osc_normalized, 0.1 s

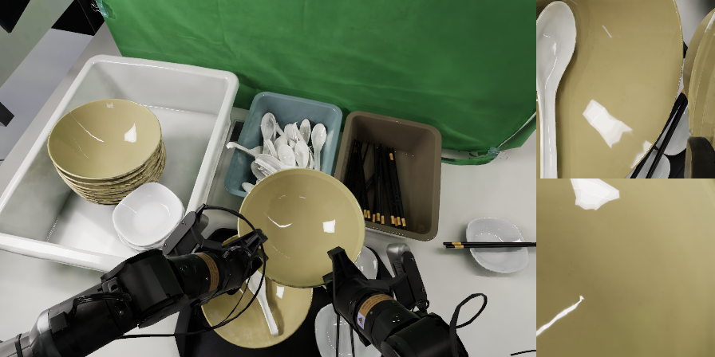R 286 -73 208, 43 36 -83, -64 -53 -56, 4. L 280 59 222, 45 -34 -82, 65 -51 57, 25. Camera 143 -7 774, 46 13 -88, 25 -97 -1

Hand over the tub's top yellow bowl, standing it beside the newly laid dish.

[0.002, -0.001, -0.002, 0.000, 0.000, 0.000, 1.00, 0.003, -0.001, 0.004, 0.002, 0.006, 0.000, 0.47]
